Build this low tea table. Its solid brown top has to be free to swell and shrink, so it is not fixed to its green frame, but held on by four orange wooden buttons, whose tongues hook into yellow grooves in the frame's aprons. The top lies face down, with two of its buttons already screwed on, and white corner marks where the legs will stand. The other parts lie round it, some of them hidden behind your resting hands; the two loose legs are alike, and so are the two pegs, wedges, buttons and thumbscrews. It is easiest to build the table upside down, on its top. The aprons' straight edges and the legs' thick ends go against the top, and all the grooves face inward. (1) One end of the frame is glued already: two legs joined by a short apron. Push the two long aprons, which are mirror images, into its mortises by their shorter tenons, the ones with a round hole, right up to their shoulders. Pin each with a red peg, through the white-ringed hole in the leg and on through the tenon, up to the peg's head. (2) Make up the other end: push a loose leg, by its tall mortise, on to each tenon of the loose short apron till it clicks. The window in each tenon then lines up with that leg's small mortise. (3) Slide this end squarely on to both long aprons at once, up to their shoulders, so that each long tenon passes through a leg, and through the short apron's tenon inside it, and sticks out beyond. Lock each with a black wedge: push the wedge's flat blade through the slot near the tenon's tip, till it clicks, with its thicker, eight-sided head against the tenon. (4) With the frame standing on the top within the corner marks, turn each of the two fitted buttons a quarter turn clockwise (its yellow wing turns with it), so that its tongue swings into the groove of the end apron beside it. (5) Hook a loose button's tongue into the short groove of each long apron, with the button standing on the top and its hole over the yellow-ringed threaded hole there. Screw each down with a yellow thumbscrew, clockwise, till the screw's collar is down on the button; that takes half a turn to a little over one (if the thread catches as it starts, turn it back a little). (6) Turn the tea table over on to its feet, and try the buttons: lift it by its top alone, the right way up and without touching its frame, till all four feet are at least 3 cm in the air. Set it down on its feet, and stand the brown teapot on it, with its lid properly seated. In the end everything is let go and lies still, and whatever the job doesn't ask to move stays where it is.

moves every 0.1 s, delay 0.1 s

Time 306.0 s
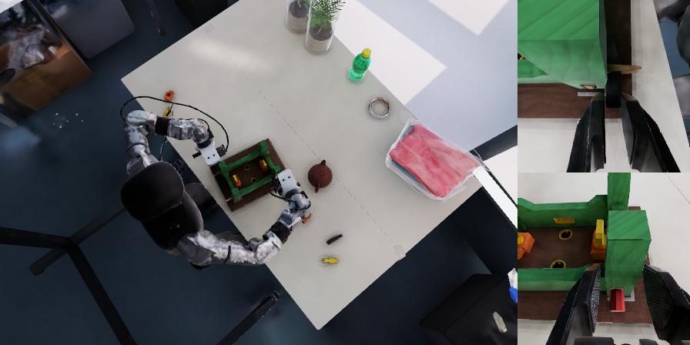C575 R512797330461550577589500545035e498763262 L459803336529580448412500452012e401758361

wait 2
R505494490
R510487480
R522483471500512500500
R531477469501523500500
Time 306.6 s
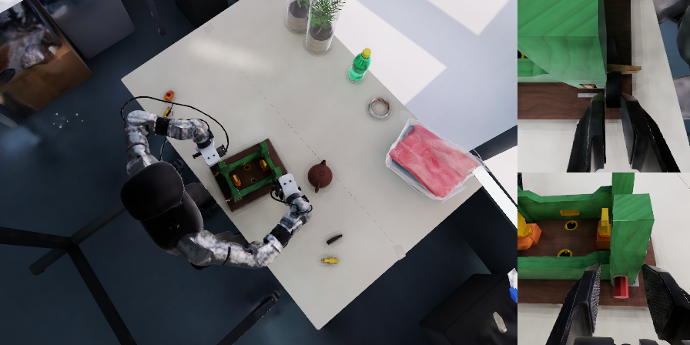C575 R513797324461553576590503544035e498762258 L459803336529580448412501452012e401758361

R537475469503531499500
R540477469503534499500
R541481465503536498500
R541483462502536497500
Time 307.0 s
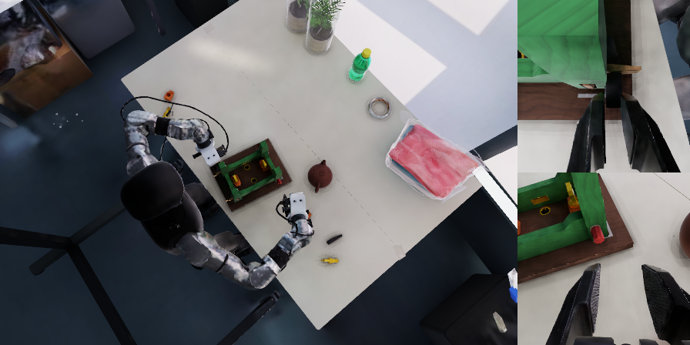C575 R525796309489557582599506509035e495759243 L459803336529580448412501452012e401758360

R539486458502536497500
R538488456502536496500
R536491453502536496500
R535491451502536495500
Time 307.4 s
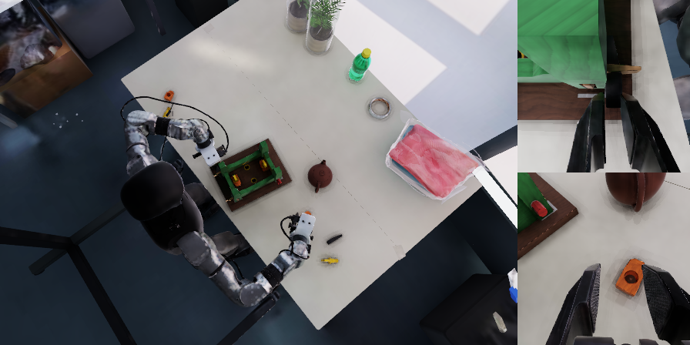C575 R535798291524561576594505466035e489755232 L459803336529580448412501452012e401758360

R533494451501536495500
R531496451501535495500e483506488
R530498461501533495500e488512495
R529502466500531495500
